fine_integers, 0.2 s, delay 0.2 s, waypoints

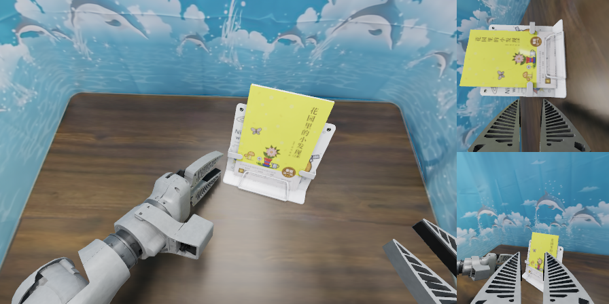R 356 -262 296, 84 49 -24, 45 -87 -20, 44. L 526 -19 85, 75 -47 -47, -49 9 -87, 42. Camera 334 -60 563, 43 2 -90, 4 -100 -1
35603,-26153,29618,-21444,-3481,-15888,4409,52589,-1932,8504,-13406,19761,-13112,4160

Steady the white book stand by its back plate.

35553,-26206,29640,-21430,-3484,-15895,4403,52981,-2391,8351,-13294,19754,-13135,4130
